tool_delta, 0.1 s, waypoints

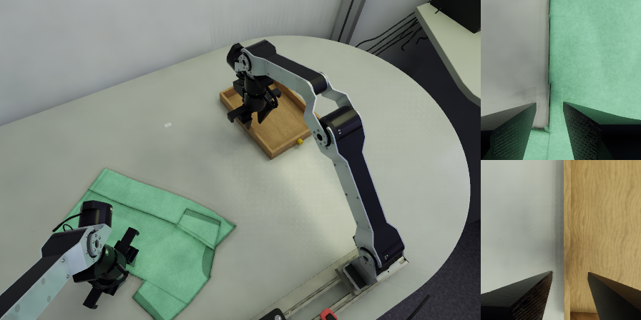R 40 668 512, 1 100 0, 83 -1 55, 39. L -267 705 101, 0 100 -1, 36 1 93, 30. Camera 733, 0 87 50, 100 0 0

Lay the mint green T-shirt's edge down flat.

R500500499500500500501 L499503511500500500501
